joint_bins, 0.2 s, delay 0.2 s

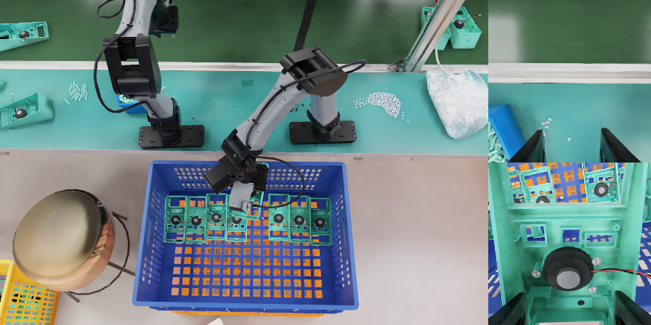R joints 125 103 61 -54 -3 -43, -165 -7 22, 2 -11 -99, 21 97 -10, 58. L joints 0 75 68 -70 0 0, 257 230 180, 24 -1 -97, -1 -100 0, 38. Camera -547 -3 1057, 40 1 -92, -2 -100 -2

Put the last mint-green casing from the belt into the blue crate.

127 168 129 164 126 121 182 128 129 129 128 128 128 98
